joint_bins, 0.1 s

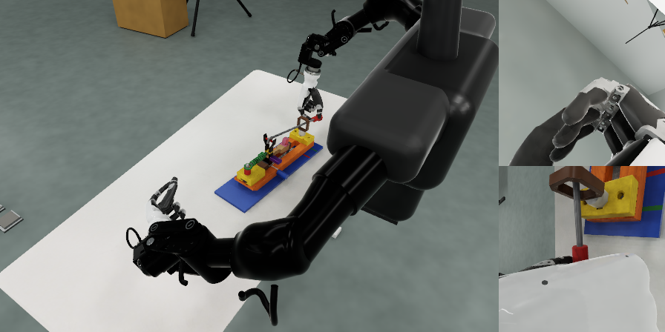R joints 81 -33 -31 63 -47 41 -3, 343 -277 75, -62 37 -69, 74 0 -67, 16, tips -36 126 219, -31 160 204, -40 120 158, -60 125 150, -80 130 142. L joints -22 57 -45 -58 -5 -45 17, 424 336 208, 44 -84 33, 68 6 -73, 27, tips 36 124 222, 32 167 207, 41 123 159, 61 128 151, 82 134 144. Camera -118 796 841, 43 -62 -65, -82 -57 0

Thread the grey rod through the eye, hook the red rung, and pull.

128 127 127 128 127 128 128 0 128 128 128 128 128 128 128 128 128 128 128 128 128 128 128 128 128 128 128 128 128 128 90 128 128 128 128 128 128 128 128 128 128 128 128 128 128 128
